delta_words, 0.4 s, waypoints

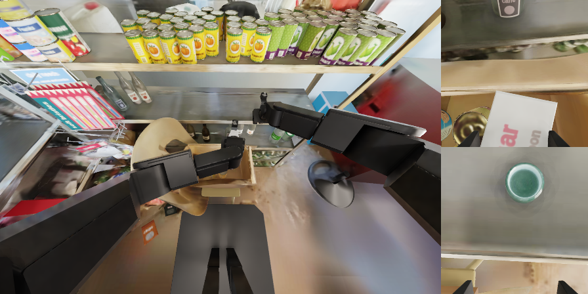R 212 507 456, 1 89 46, 100 -3 3, 50. L 63 539 322, 6 85 52, 99 0 -11, 40. Base. Camera 244, 1 87 49, 100 -1 0

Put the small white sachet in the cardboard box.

R right 8 away 29 tipnear 1 cw 1 open 1 L right 5 down 86 near 7 tipaway 0 close 5
